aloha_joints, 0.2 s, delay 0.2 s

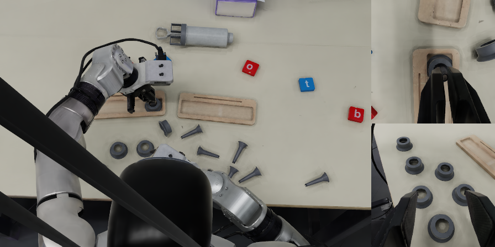R joints -22 -23 39 -41 18 59 14, 218 65 70, 36 81 -46, 92 -39 5, 50. L joints -83 32 -74 51 -28 21 -68, 380 75 46, 3 -42 -91, -99 -12 2, 6. Camera -77 -31 955, 40 3 -91, 7 -100 0
[-1.452, 0.562, -1.290, 0.884, -0.485, 0.364, -1.183, 0.07, -0.378, -0.409, 0.683, -0.723, 0.314, 1.028, 0.242, 0.60]

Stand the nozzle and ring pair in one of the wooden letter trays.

[-1.455, 0.566, -1.289, 0.877, -0.487, 0.366, -1.187, 0.40, -0.428, -0.360, 0.712, -0.723, 0.314, 1.140, 0.205, 0.52]
